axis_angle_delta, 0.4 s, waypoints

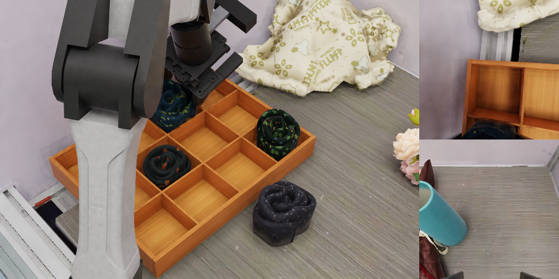R 329 -302 216, 72 0 -70, 0 -100 0, 74. L 345 563 69, 34 25 -91, 9 -97 -23, 70. Camera -121 2 701, 48 51 -72, 73 -68 1

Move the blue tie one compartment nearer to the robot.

right position: 0.0 0.0 0.0; rotation: -0.22 0.91 -0.37 0.1
left position: 0.1 0.0 -0.1; rotation: 0.06 -0.83 0.55 1.0; gripper: 6.6
